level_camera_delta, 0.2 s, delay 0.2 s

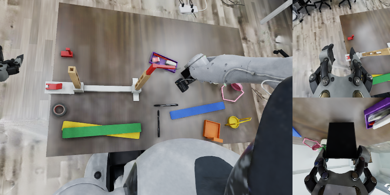R 478 767 371, 40 86 32, -63 0 77, 96. L -300 605 275, 10 56 82, 99 0 -12, 47. Camera 875, 25 94 25, 97 -26 0

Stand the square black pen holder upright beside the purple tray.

R503513501499500500459 L500500500500500500501
